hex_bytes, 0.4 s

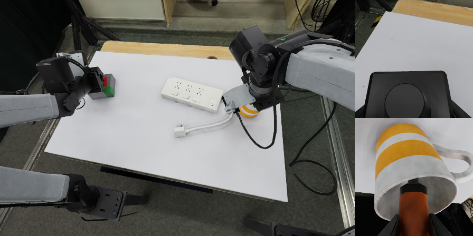R 206 446 280, 31 90 31, -32 -21 92, 24. L -352 465 411, -9 54 84, 99 0 11, 52. Camera 551, -8 90 44, 100 9 0

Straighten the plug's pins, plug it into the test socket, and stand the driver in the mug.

800800800800800800FFF7557F486A8057F8804E52
